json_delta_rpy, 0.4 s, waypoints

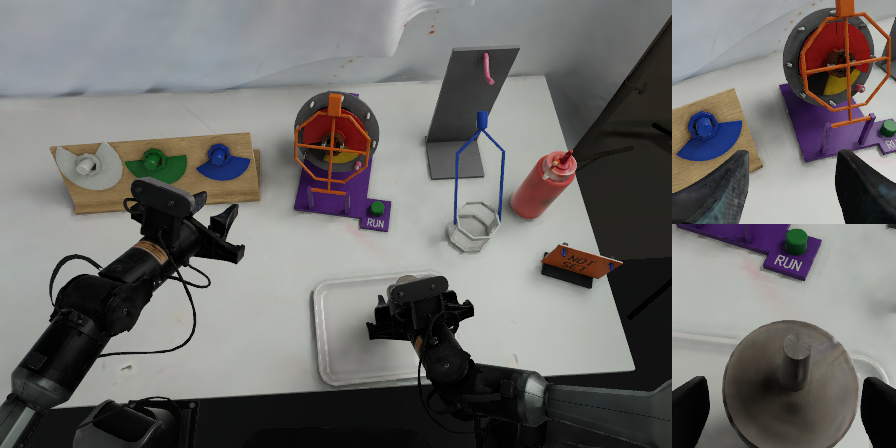R 198 -126 126, 69 13 -71, 20 -98 1, 80. L 298 166 278, 78 -36 -51, -42 -91 0, 45. Camera -5 -8 871, 42 0 -91, -2 -100 -1

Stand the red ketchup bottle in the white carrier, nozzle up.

{"right": {"position": {"x": -15.1, "y": -2.3, "z": 15.2}, "rotation": {"roll": 0.0, "pitch": 0.2, "yaw": -0.4}}, "left": {"position": {"x": -0.5, "y": 0.4, "z": -0.9}, "rotation": {"roll": 0.2, "pitch": 0.1, "yaw": 0.1}, "grip": 0.46}}
